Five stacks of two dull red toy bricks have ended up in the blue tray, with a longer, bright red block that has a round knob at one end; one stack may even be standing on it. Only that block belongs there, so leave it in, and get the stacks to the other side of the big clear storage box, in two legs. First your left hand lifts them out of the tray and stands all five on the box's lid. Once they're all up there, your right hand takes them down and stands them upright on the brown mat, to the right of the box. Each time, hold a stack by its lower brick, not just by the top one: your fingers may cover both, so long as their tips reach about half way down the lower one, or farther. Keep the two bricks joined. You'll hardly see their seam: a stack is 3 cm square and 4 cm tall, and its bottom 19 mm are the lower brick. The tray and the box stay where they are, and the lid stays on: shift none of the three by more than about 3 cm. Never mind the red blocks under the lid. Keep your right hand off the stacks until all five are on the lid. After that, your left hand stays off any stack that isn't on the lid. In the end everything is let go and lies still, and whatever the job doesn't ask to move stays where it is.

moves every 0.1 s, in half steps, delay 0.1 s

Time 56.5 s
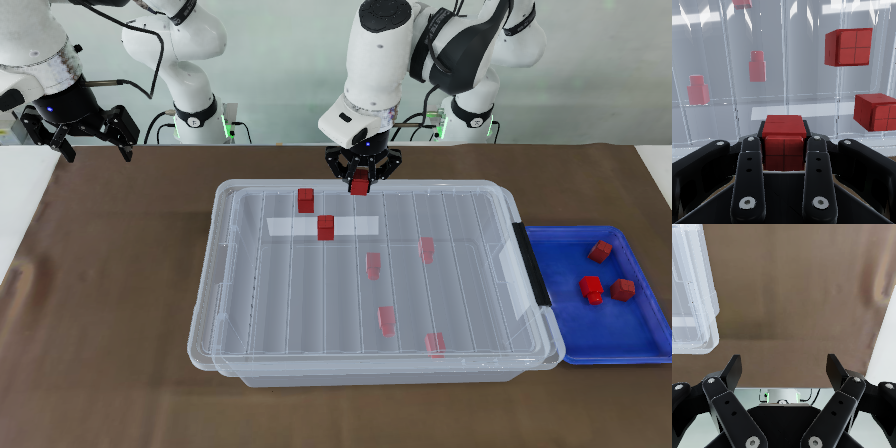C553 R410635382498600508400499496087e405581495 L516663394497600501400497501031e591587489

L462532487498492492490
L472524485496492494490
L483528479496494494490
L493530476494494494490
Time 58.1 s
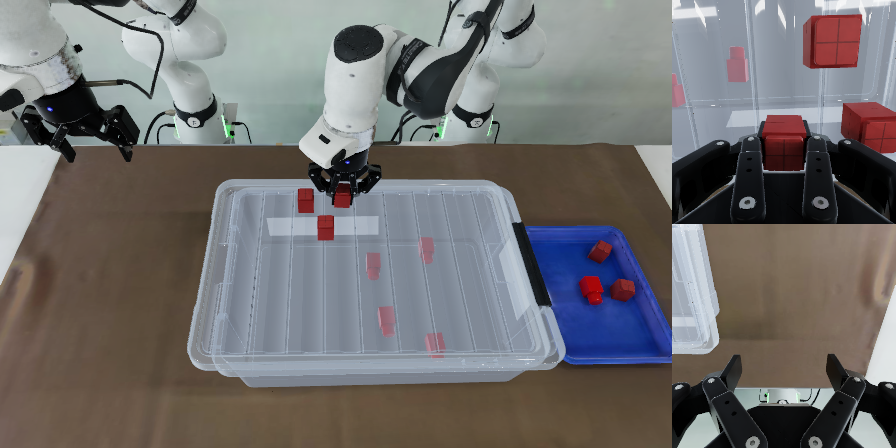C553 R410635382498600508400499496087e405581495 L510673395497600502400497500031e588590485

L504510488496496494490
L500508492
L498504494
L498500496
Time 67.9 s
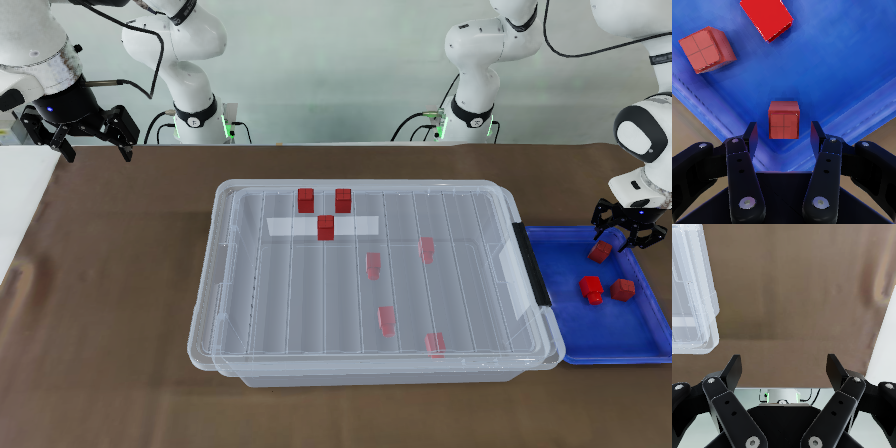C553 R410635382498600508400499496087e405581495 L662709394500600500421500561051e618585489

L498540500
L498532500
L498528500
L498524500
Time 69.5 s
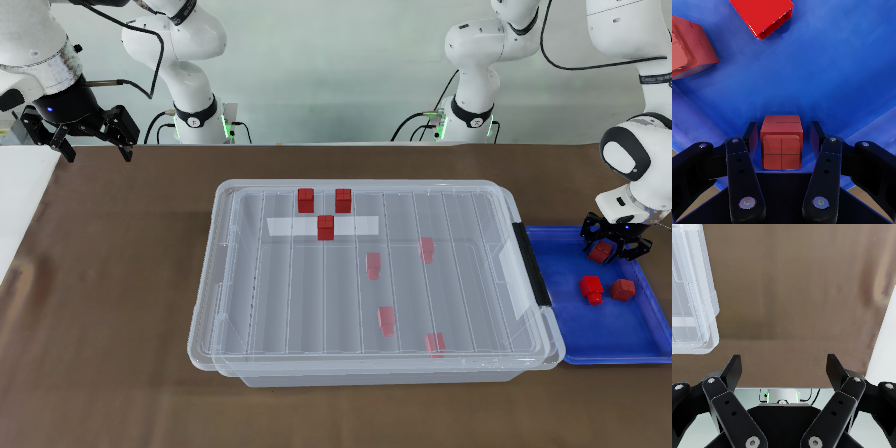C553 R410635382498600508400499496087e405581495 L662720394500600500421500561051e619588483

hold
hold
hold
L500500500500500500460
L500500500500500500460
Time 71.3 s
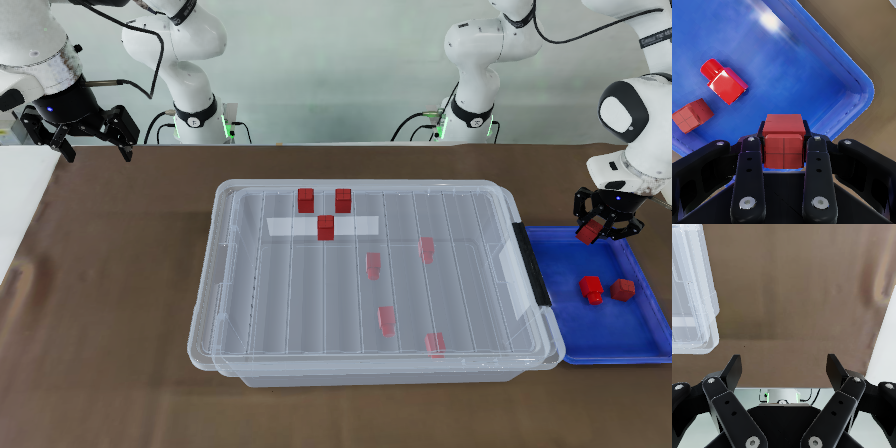C553 R410635382498600508400499496087e405581495 L640693390496600498432499574031e613581498

L390384497504522490490
L390388497504522490490
L390388495504522490490
L402406495504518490490
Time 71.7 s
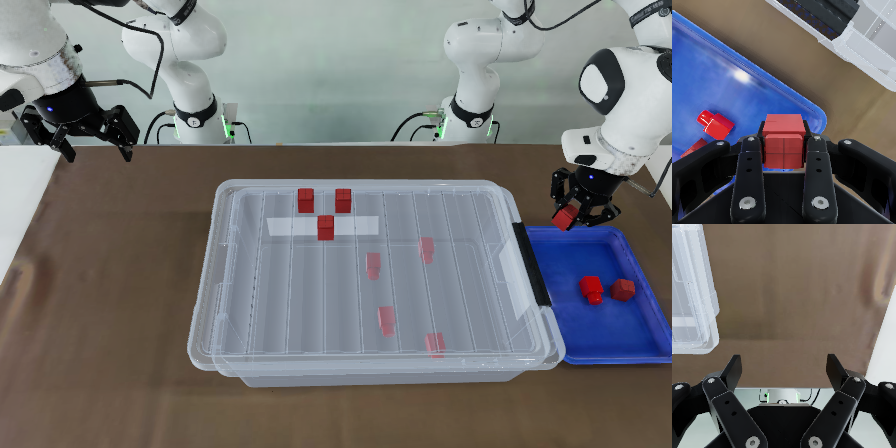C553 R410635382498600508400499496087e405581495 L620678388496600498444499583031e610580504

L416422496504514490490
L426440496504510490490
L430450498504508490490
L426458496504508490490
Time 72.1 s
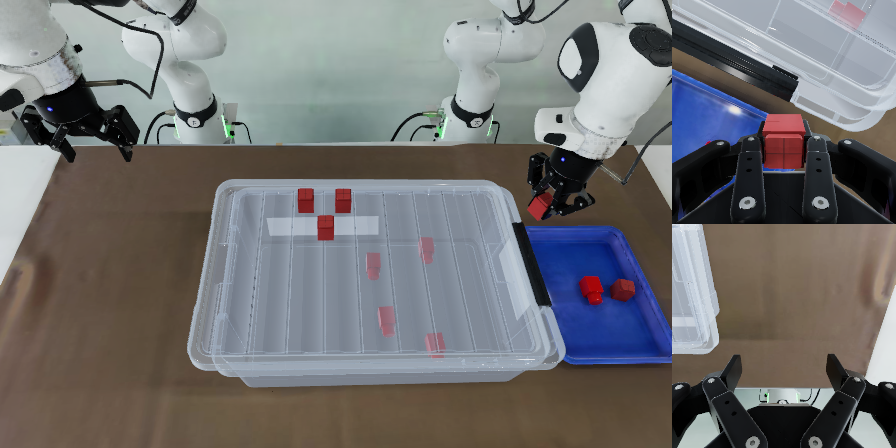C553 R410635382498600508400499496087e405581495 L604668386495600498454499589031e608580506

L424462494504508490490
L420470492504508490490
L420476488504508490490
L420484484504508490490
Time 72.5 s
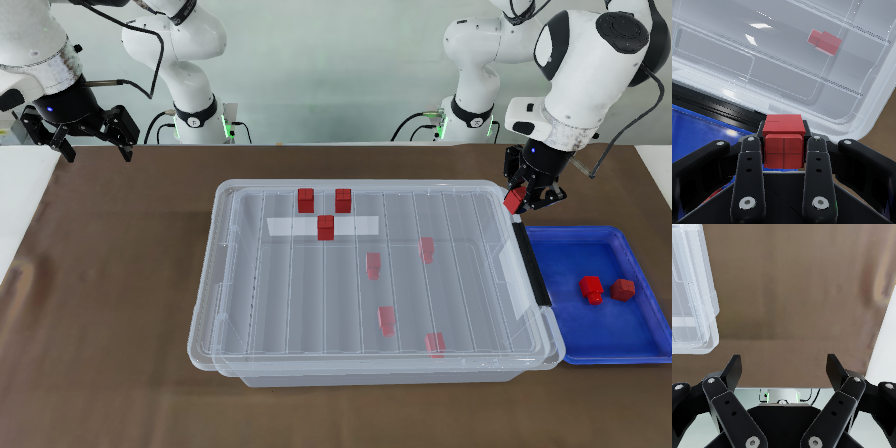C553 R410635382498600508400499496087e405581495 L590664386495600499462500592031e606580505

L420488482504510490490
L418490482504510488490
L418490482502508488490
L418490482502508488490
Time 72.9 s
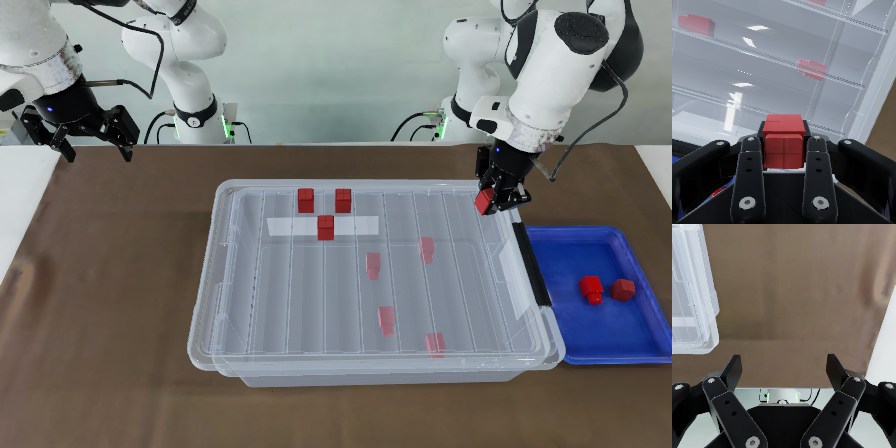C553 R410635382498600508400499496087e405581495 L575663384495600499470499595031e604581502

L421490480502508488490
L423488480502508488490
L423488478502508488490
L421488478500508488490
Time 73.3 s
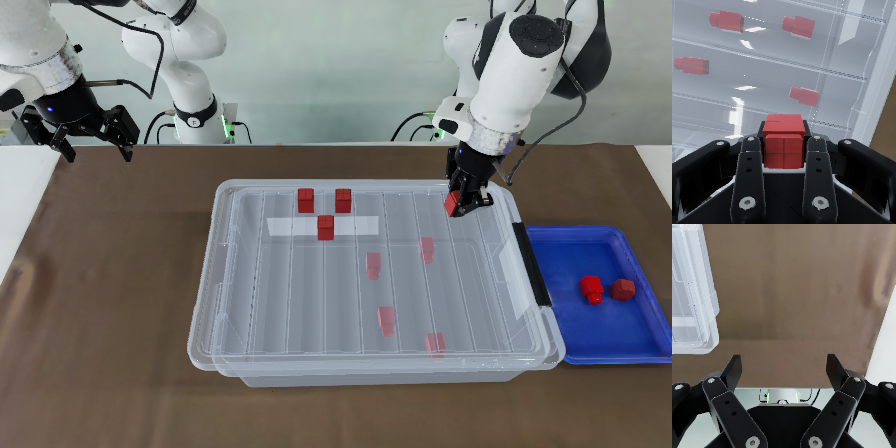C553 R410635382498600508400499496087e405581495 L561663383495600500478499598031e601582497

L419490478500508488490
L419490478500508488490
L419490476500508488490
L419490476500508488490
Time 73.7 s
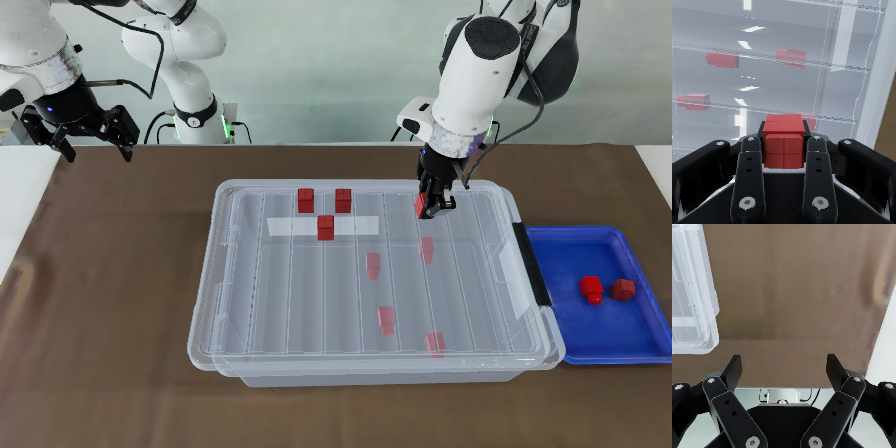C553 R410635382498600508400499496087e405581495 L546663382495600500487499599031e598585491

L419490474500508488490
L417494474500508488490
L417496472498508488490
L445496476498504488490
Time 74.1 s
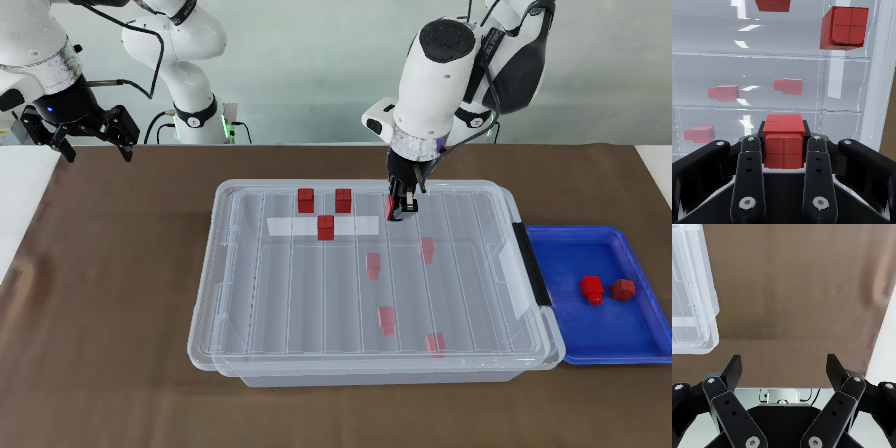C553 R410635382498600508400499496087e405581495 L532663380495600501495499600031e594588484

L455506477498500488490
L465514479498498488490
L469516481498496488490
L480510483496496488490
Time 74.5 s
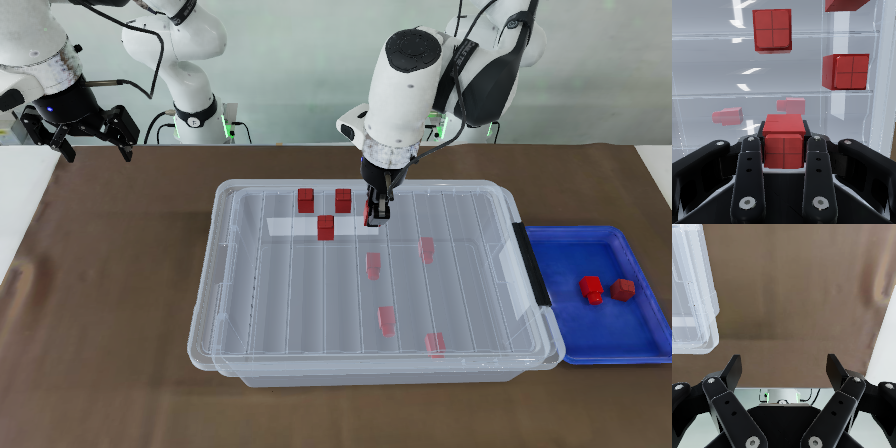C553 R410635382498600508400499496087e405581495 L522666378495600502501498600031e590592479

L492512486496494488490
L502514486496492488490
L506514486496492488490
L506514486494492490490
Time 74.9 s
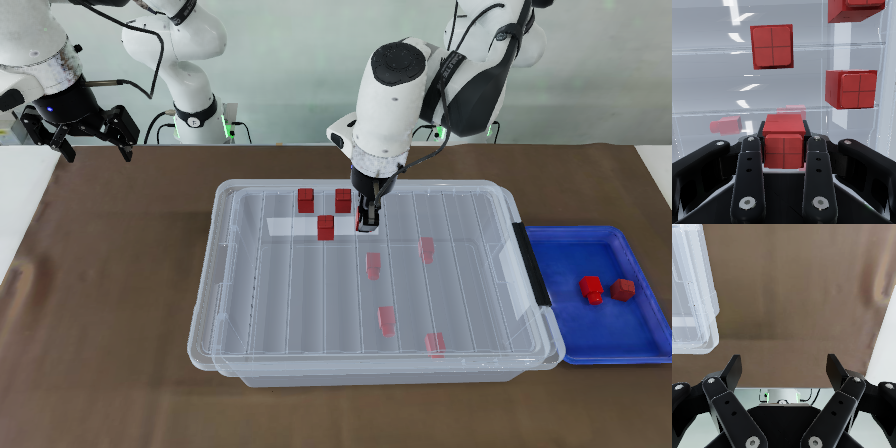C553 R410635382498600508400499496087e405581495 L520670378496600503502497600031e588594477

L504514486494492490490
L506514488492492490490
L506514490494492490490
L508516492492492490490
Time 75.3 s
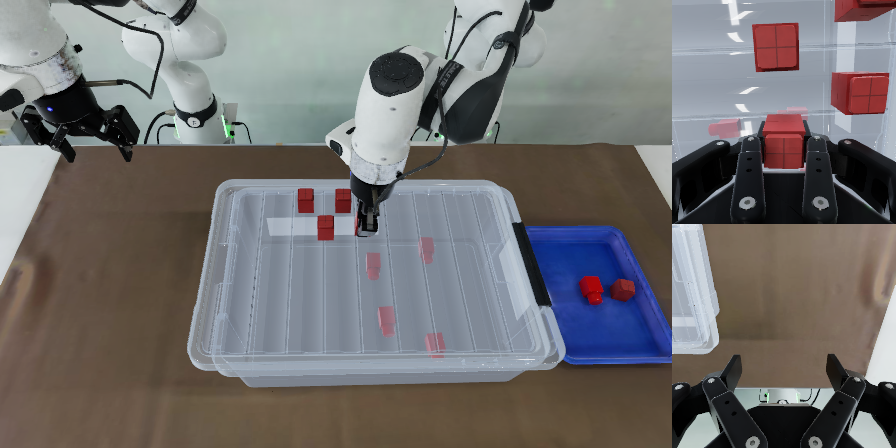C553 R410635382498600508400499496087e405581495 L519672377495600503502497600031e588595475

L508512494494492488490
L510506494494492488490
L510500494494492488490
L510498494492492490490
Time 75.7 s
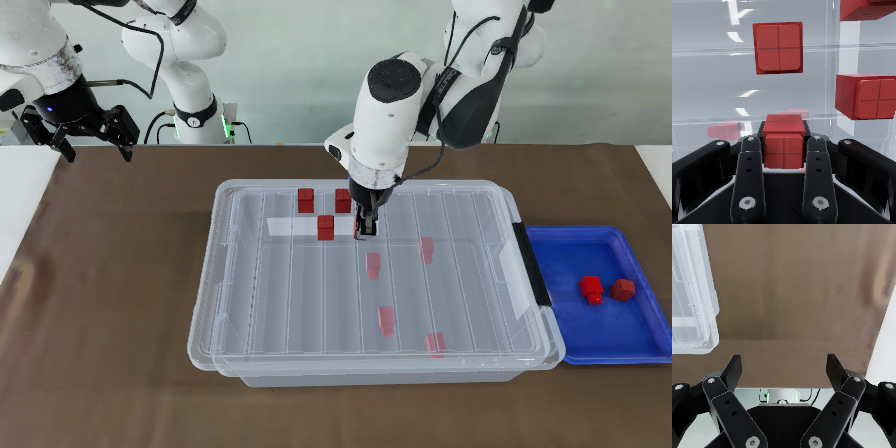C553 R410635382498600508400499496087e405581495 L519674377495600503501497600031e588596475

L510498494494492490490
L510498494494492490490
L510498496494494490490
L508498498496496494490
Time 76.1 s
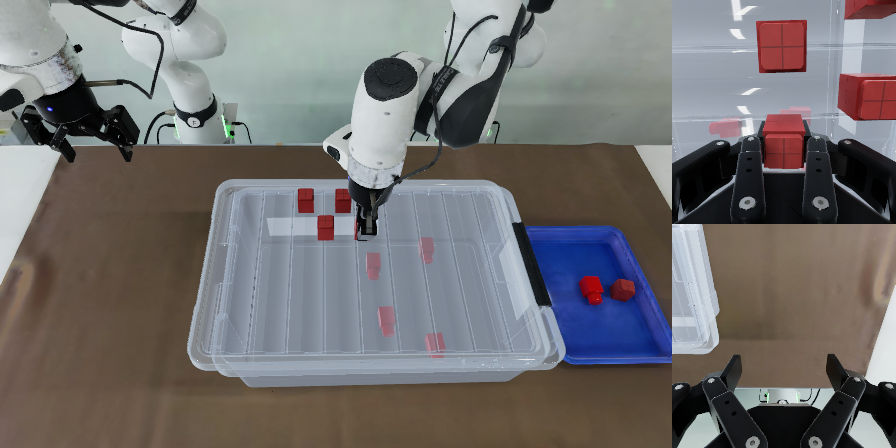C553 R410635382498600508400499496087e405581495 L519674377498600502500498600031e588596475

L506498498
L506498500
L506498500
L506498500
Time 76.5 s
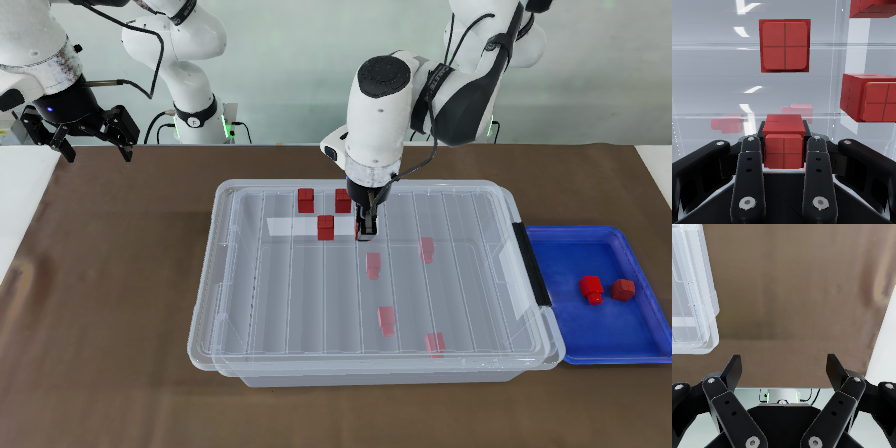C553 R410635382498600508400499496087e405581495 L520674376500600500498500600031e587596475

L504498500
L504498502
L502498502
L502498502
L502498502
L500498504
L500498504
L500498504
L500498504
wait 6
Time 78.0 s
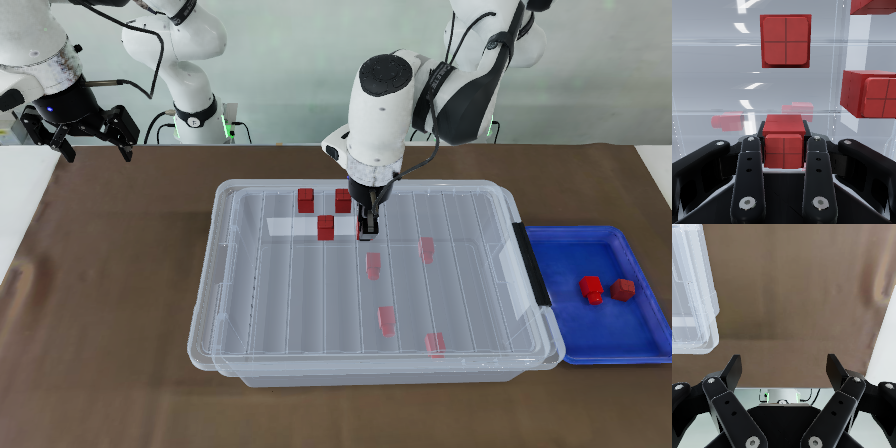C553 R410635382498600508400499496087e405581495 L520674376500600500498500600031e587595476

L500502500500500500525
L500502500500500500525
L500502500500500500525
L500500500500500500518
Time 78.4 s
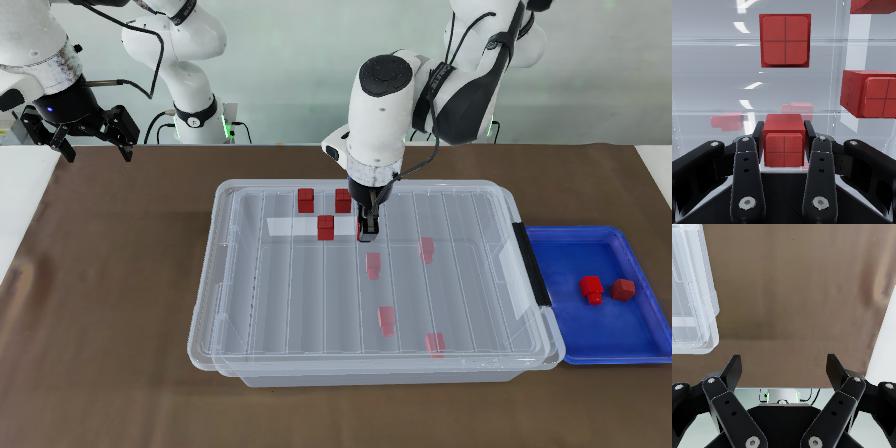C553 R410635382498600508400499496087e405581495 L520674376500600500498500600044e587595476

L498464500500500500506
L498428500
L532402497
L562390492500502500500
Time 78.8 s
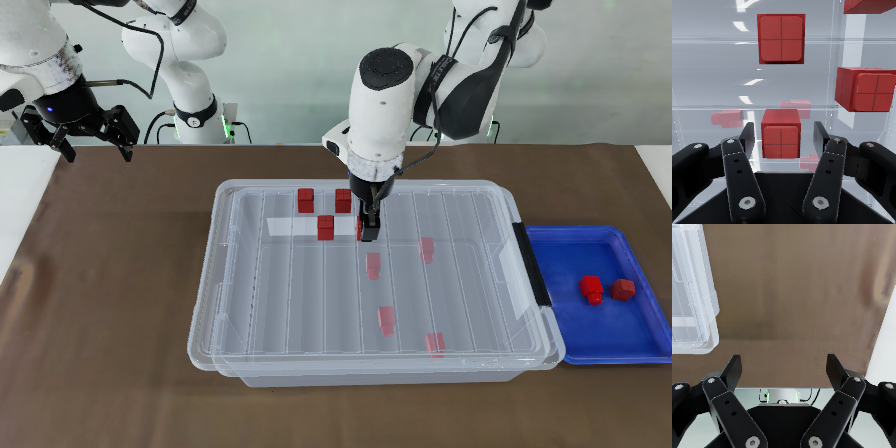C553 R410635382498600508400499496087e405581495 L521670377501600500498500600056e588594477

L586420488500504502500
L596456487502506504500
L594488489504506506500
L592512497504508506500
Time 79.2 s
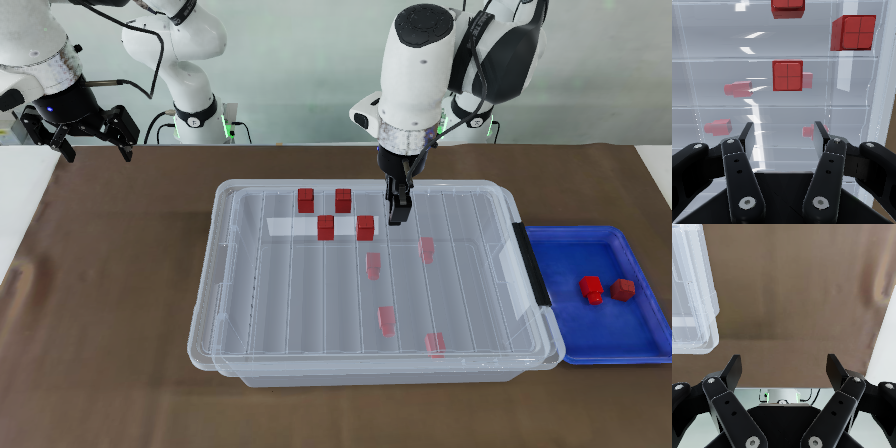C553 R410635382498600508400499496087e405581495 L534657375502600499499501600056e592591481

L590518501504508504500
L586516500502508506500
L586512498500506506500
L586512498498506506500
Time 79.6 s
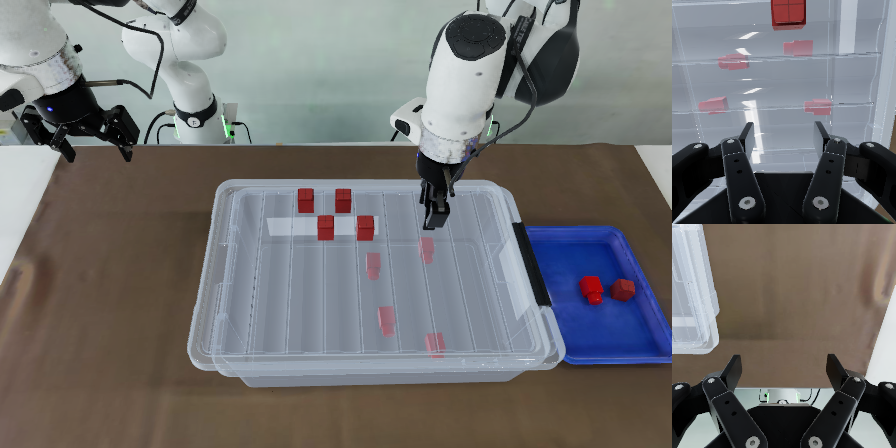C553 R410635382498600508400499496087e405581495 L549659375503600501503499600056e596588484

L588512499498506506500
L586512498498506508500
L586512496498508508500
L586510496498508508500
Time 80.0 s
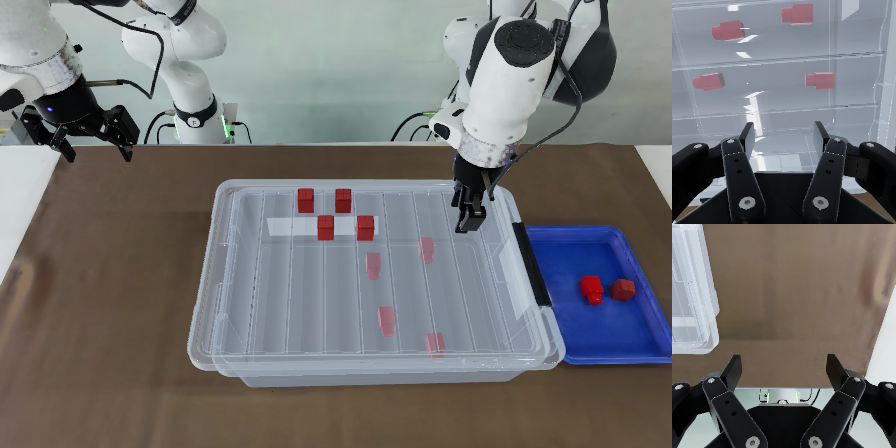C553 R410635382498600508400499496087e405581495 L564660374503600501505499600056e600586487

L584510494498508506500
L584512494498506506500
L582512492498506506500
L582512492498506506500
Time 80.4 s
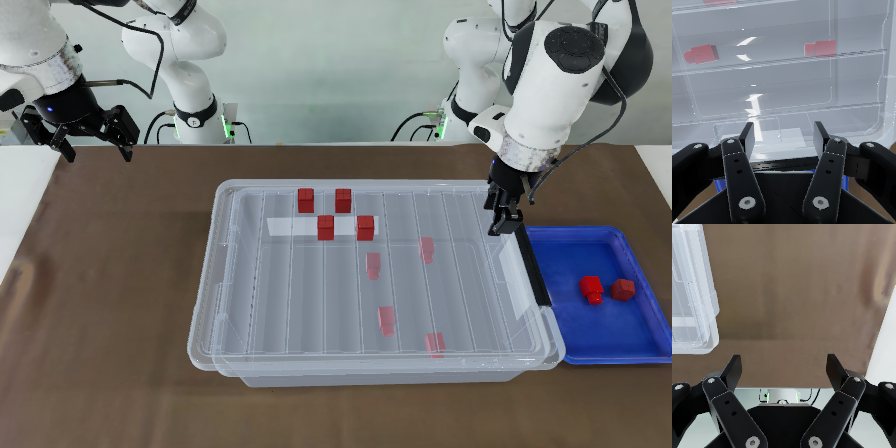C553 R410635382498600508400499496087e405581495 L579661374503600501508499600056e603584490

L582514492498508506500
L582516490498508508500
L582520490498508508500
L582524490496506506500
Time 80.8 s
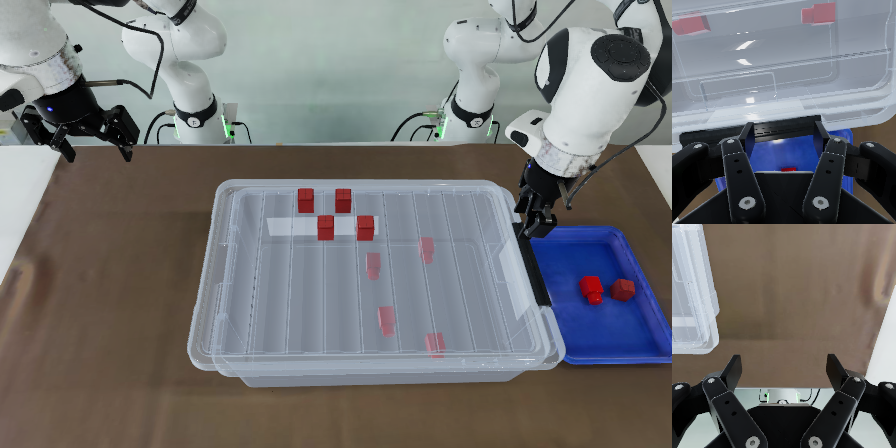C553 R410635382498600508400499496087e405581495 L594663374503600502512498599056e606584491

L580528488496506506495
L578532490496506506495
L576536490496508506495
L576540488498508506500
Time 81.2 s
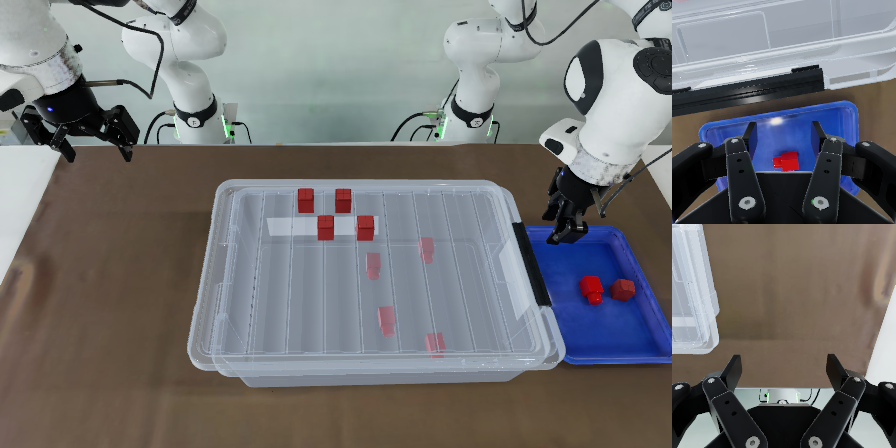C553 R410635382498600508400499496087e405581495 L608667373503600502514498599052e608584491

L574544486498508506500
L573548482498506506500
L571556478496506506500
L571562476496506506500
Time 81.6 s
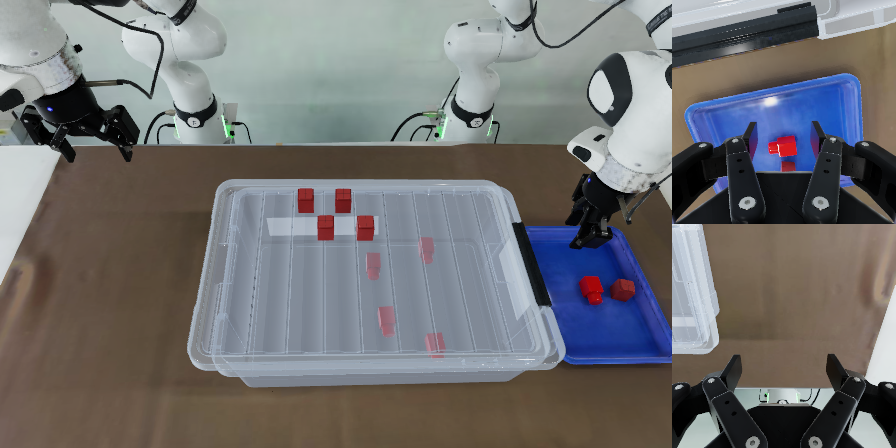C553 R410635382498600508400499496087e405581495 L621672374503600502517498598051e610584491

L571564474496508506500
L571564474498508506500
L573564474498508506500
L573564474498506506500
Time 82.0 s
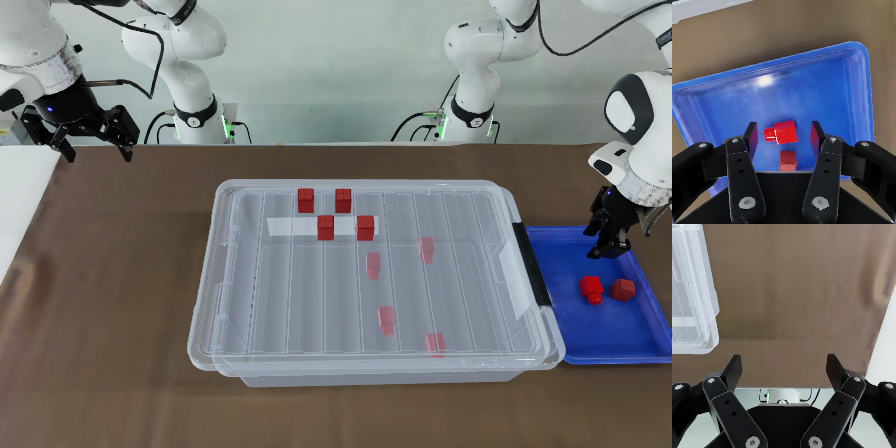C553 R410635382498600508400499496087e405581495 L633680374502600502520498598051e613585488

L573564472496506506500
L573564472496506506500
L573564472496508504500
L575564472496508504500
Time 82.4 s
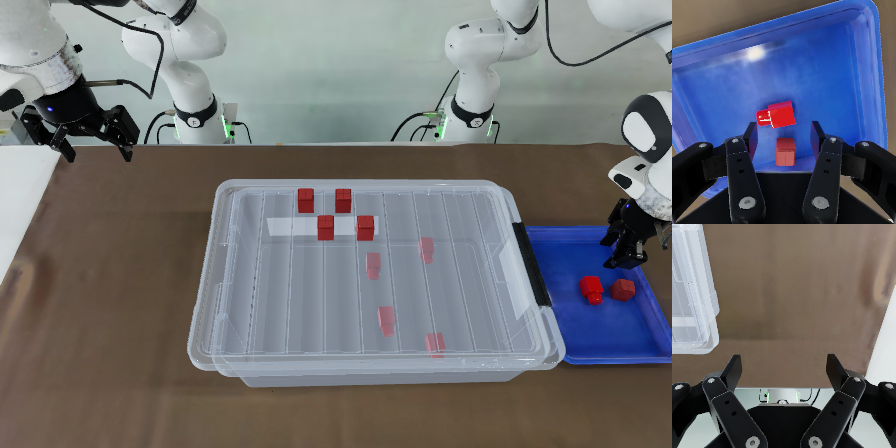C553 R410635382498600508400499496087e405581495 L645689373502600502523498597051e616587484

L551548471496506504500
L547544471496504506500
L543538469496504506500
L543536467496504504500
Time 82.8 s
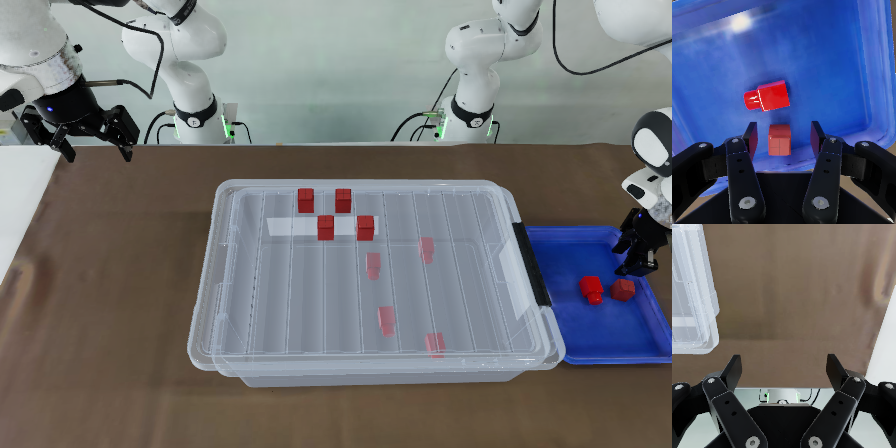C553 R410635382498600508400499496087e405581495 L655695374502600502525498597051e619590480

L533530467496504504500
L529528465496504504500
L525526463496504504500
L525524463496504504500
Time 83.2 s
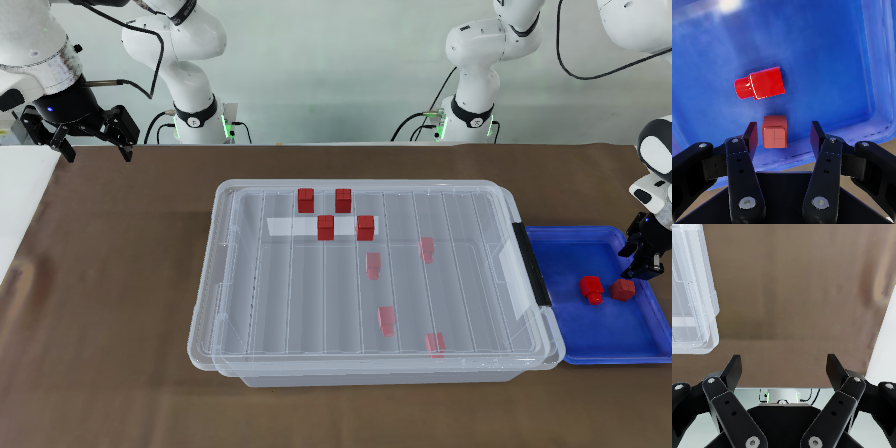C553 R410635382498600508400499496087e405581495 L660699374502600502527497596051e621591479

L525524465496502504500
L523522465496502504500
L523522467496502506500
L521522467496502506500
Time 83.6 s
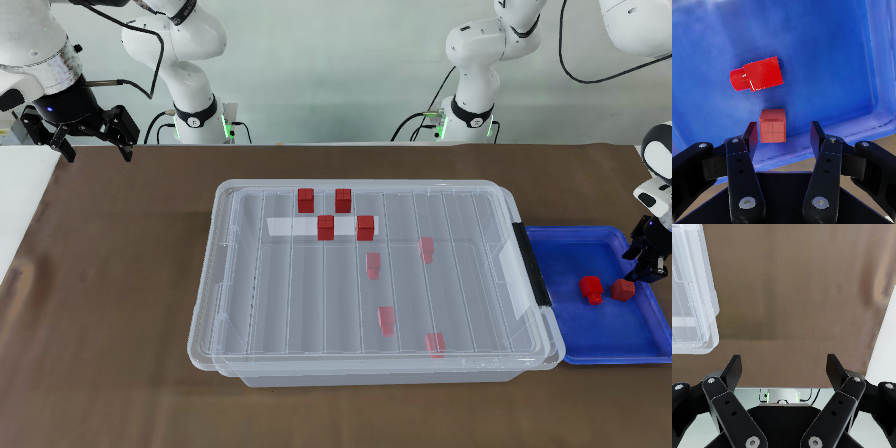C553 R410635382498600508400499496087e405581495 L663701374502600502528497596051e622592477

L521522467496502504500
L517518466496502504500
L511516466496502504500
L507512466496502504500
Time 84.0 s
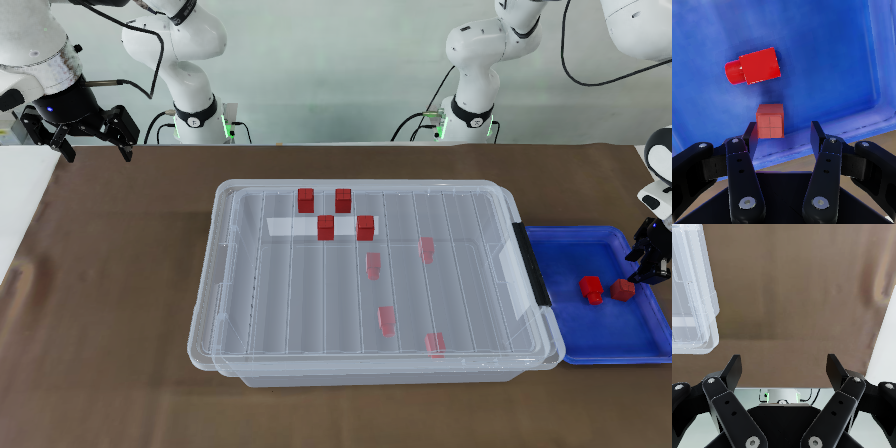C553 R410635382498600508400499496087e405581495 L665702374502600502528497596051e623593476

L505510466496502504500
L505510468496502504500
L505510472
L503510478
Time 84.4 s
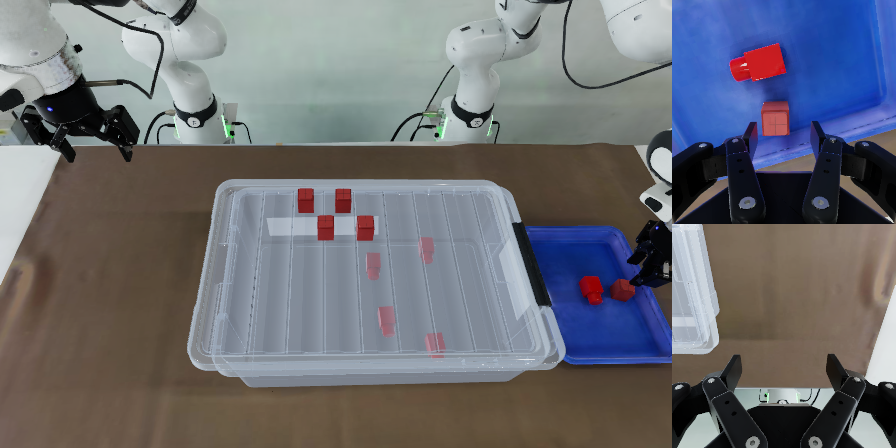C553 R410635382498600508400499496087e405581495 L666703371501600501529498596051e623594475

L498506486
L496500494
L496496500
L496494504
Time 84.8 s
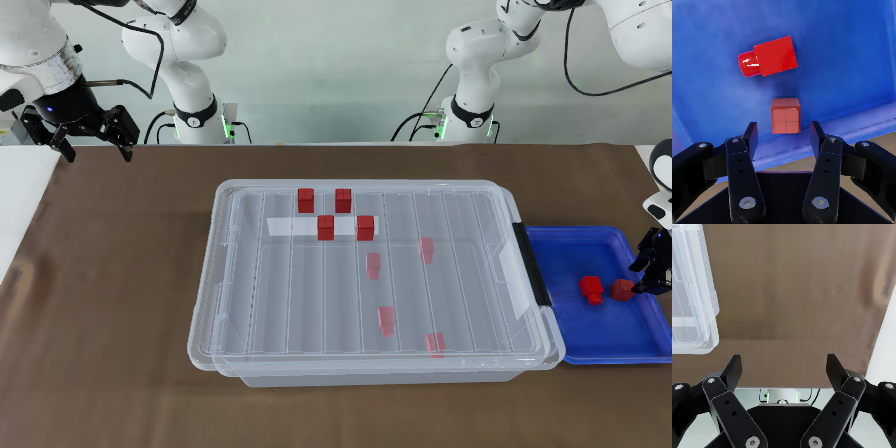C553 R410635382498600508400499496087e405581495 L666704369500600501529499596051e625596473

L498494506
L498496508
L498496508
L498496508
L498496508
L498496508
L496498508
L496500508
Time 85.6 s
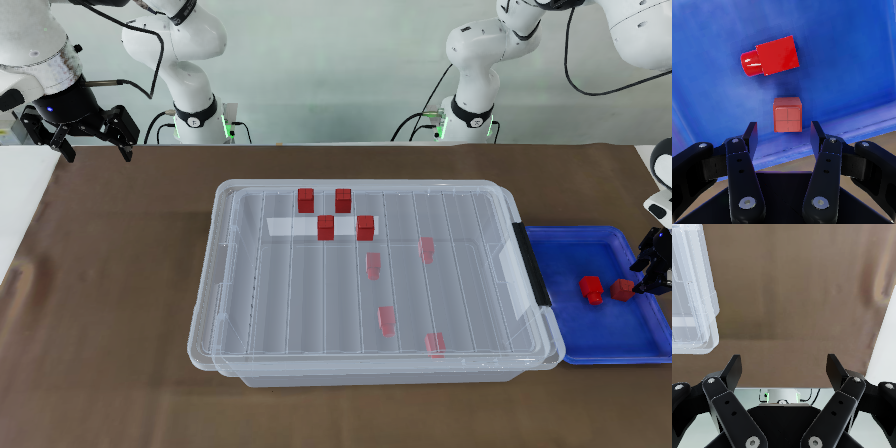C553 R410635382498600508400499496087e405581495 L666704368500600500529500596051e625596473

L496502508
L498502508
L498500506
hold
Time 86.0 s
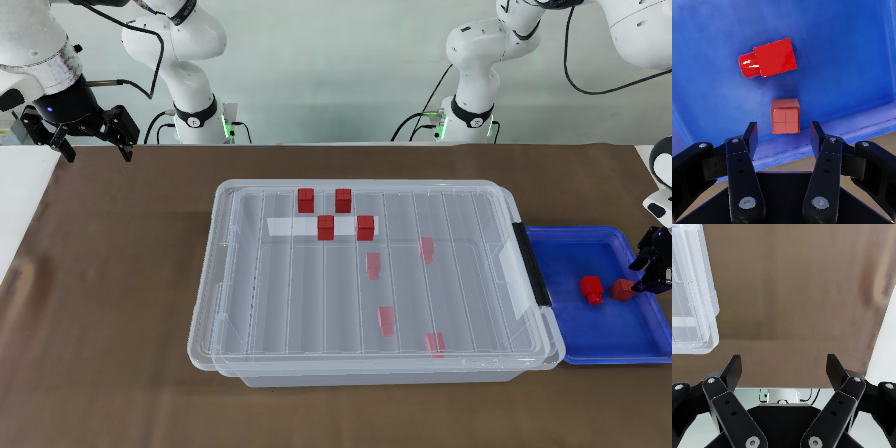C553 R410635382498600508400499496087e405581495 L666704369500600500529499596051e624595473

hold
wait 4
L500528498
L500548498
L502562496
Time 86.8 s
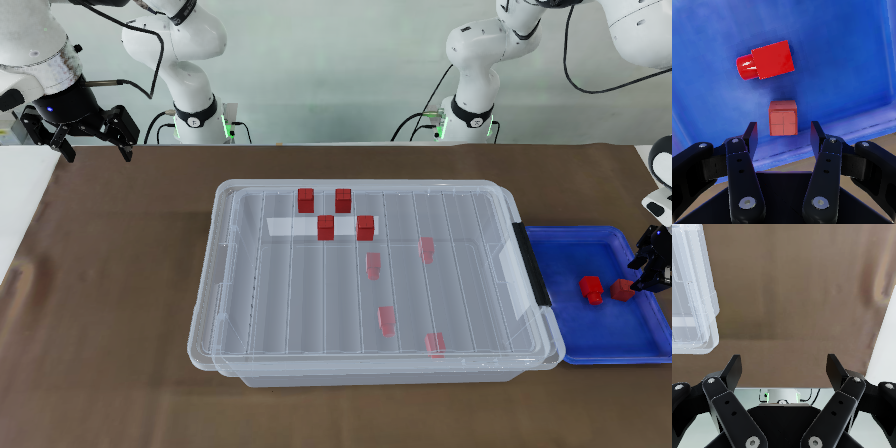C553 R410635382498600508400499496087e405581495 L665704370500600501529499596051e624595473

L504558492
L506556488
L506548486
L506542484
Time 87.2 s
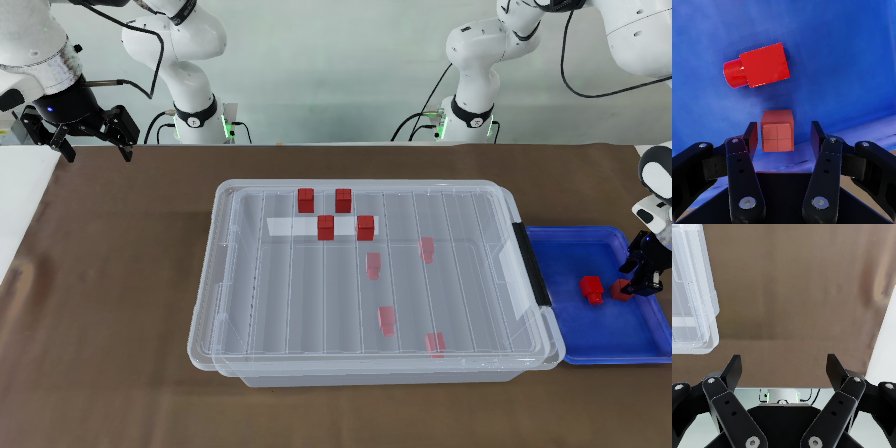C553 R410635382498600508400499496087e405581495 L665711371500600502529498596051e625596472

L506538484
L506534484
L506532484
L506532484
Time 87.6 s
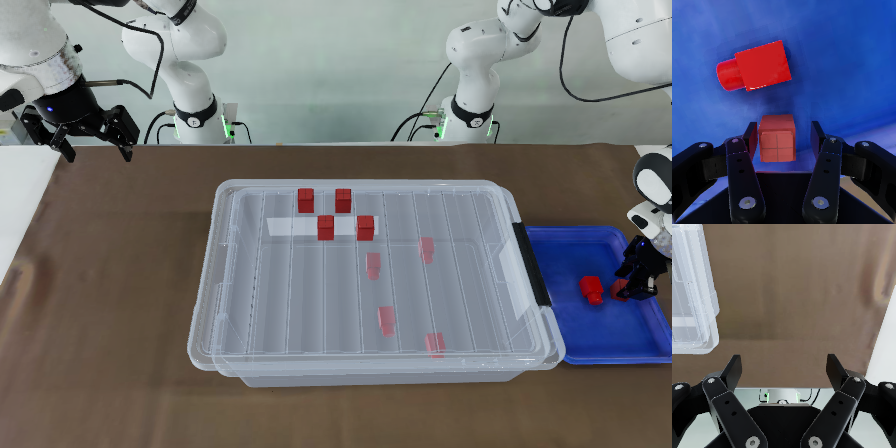C553 R410635382498600508400499496087e405581495 L665715371500600502529498596051e625598470

L506532486
L506528486
L506522486
L506516484
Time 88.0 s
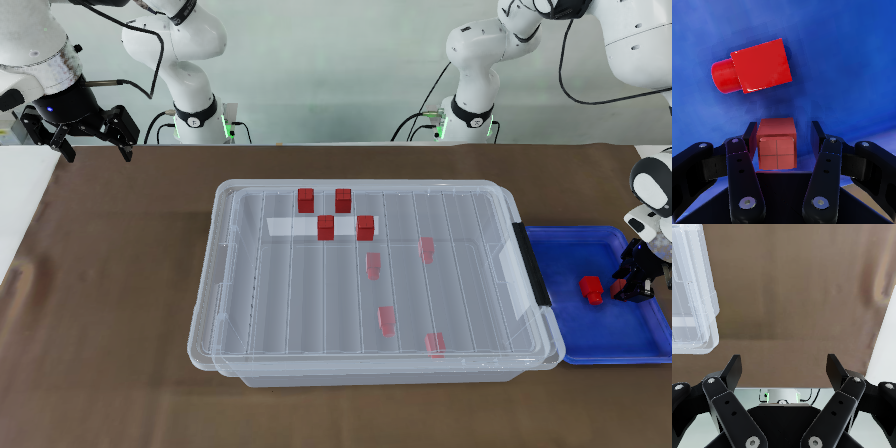C553 R410635382498600508400499496087e405581495 L665718371500600502529498596051e626598470

L506514484
L506512484
L504512486
L504510490
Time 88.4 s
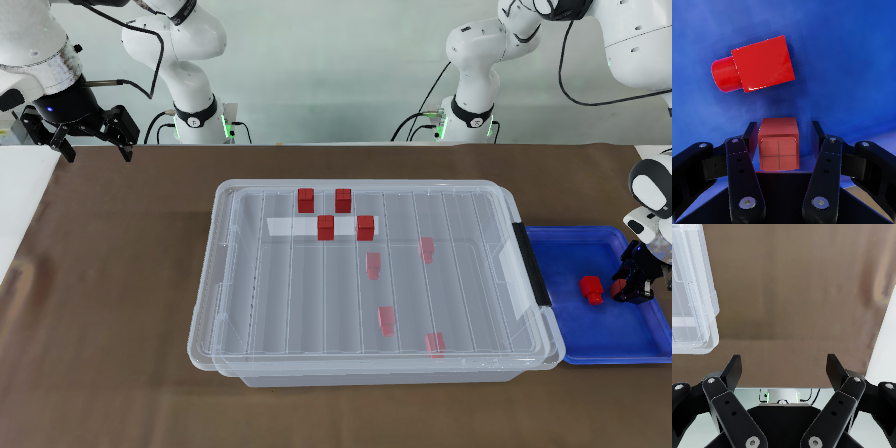C553 R410635382498600508400499496087e405581495 L665719371500600501529499596051e626599469

L502504492
L502500492
L502496492
L500496494
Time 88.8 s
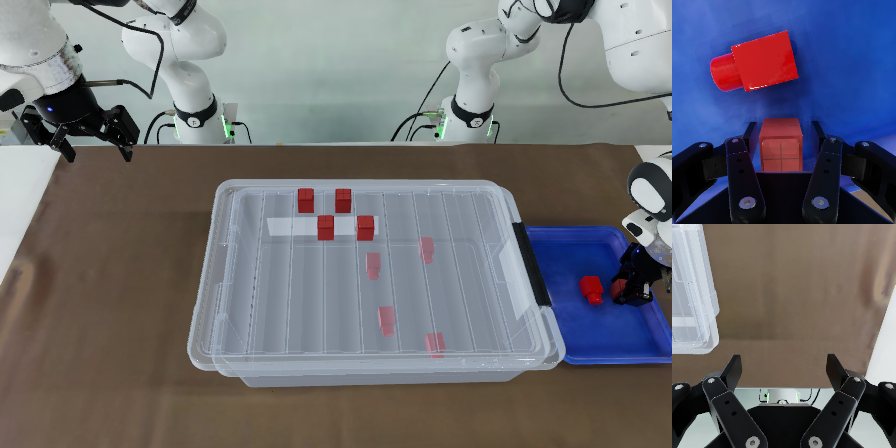C553 R410635382498600508400499496087e405581495 L666720370500600501529499596051e626600468

hold
hold
hold
hold
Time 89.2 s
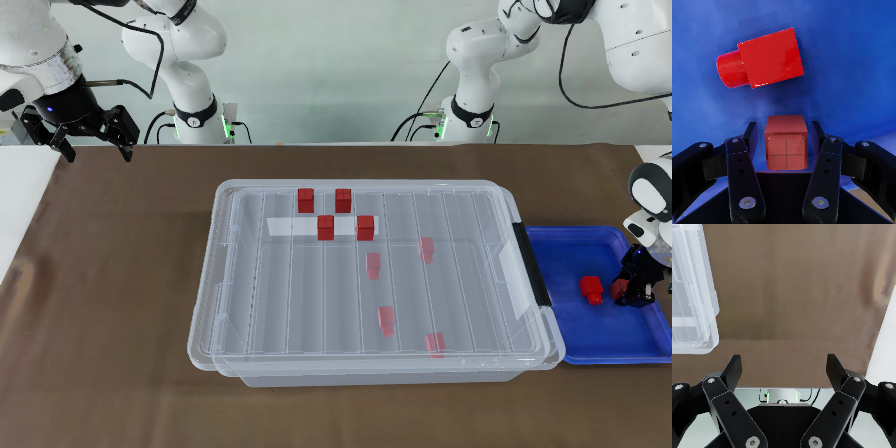C553 R410635382498600508400499496087e405581495 L666720369500600500529500596051e626600468

hold
hold
hold
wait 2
L500500502500500500460
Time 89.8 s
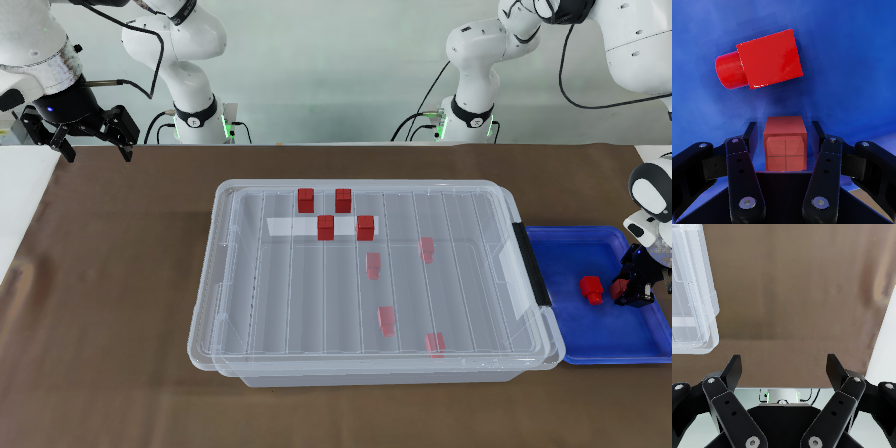C553 R410635382498600508400499496087e405581495 L666720369500600501529499596051e626600468

L500500500500500500460
L500500500500500500460
L500500500500500500465
L500500500500500500469
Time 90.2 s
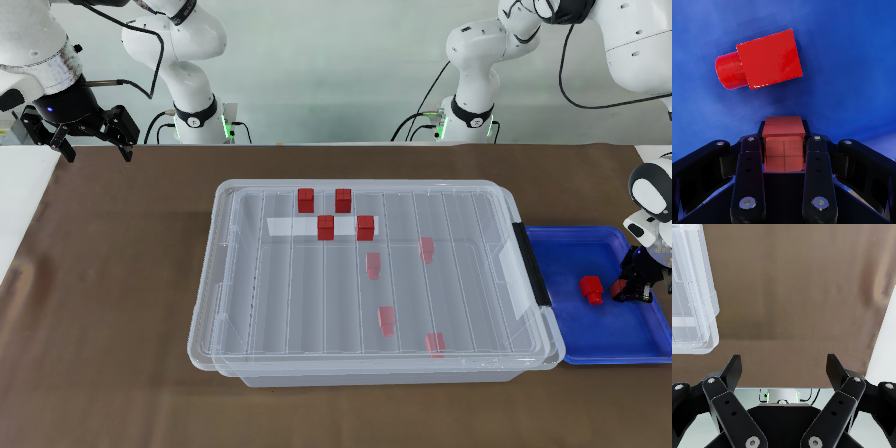C553 R410635382498600508400499496087e405581495 L666720369500600501529499596032e626600468

L500500500500500500469
L500482500500500500469
L500462500
L488432504
L476404507498498500490
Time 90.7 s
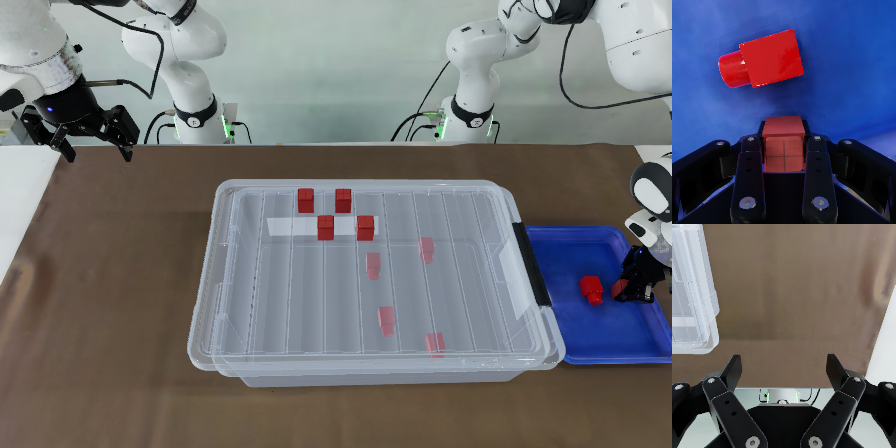C553 R410635382498600508400499496087e405581495 L666718369500600501529499596031e626599469

L441384518498494500490
L409374525498492500490
L383378535500488498490
L367386542500486498490
